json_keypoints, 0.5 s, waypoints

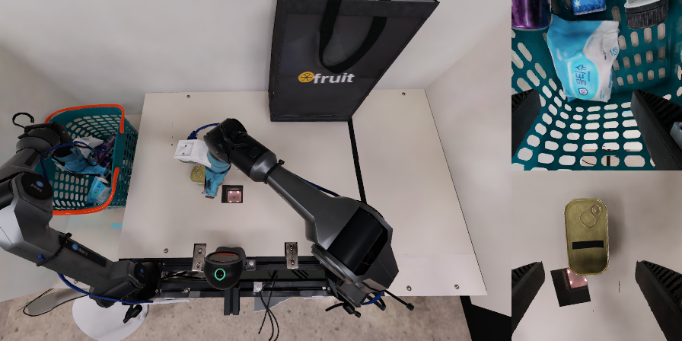R 289 77 245, 5 28 -96, 98 -18 0, 93. L 306 539 109, -24 17 -96, -29 -95 -10, 92. Camera 112 -43 812, 30 0 -95, -1 -100 0
{"right": {"points": [282.9, 43.1, 360.4, 233.2, 87.2, 245.6, 344.4, 66.3, 245.2]}, "left": {"points": [334.2, 517.8, 224.0, 289.8, 485.1, 103.5, 322.0, 592.3, 115.0]}}

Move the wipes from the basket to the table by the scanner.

{"right": {"points": [282.7, 43.2, 360.4, 232.9, 87.3, 245.6, 344.2, 66.6, 245.2]}, "left": {"points": [335.2, 520.4, 218.7, 289.9, 489.6, 97.9, 323.1, 597.0, 111.1]}}
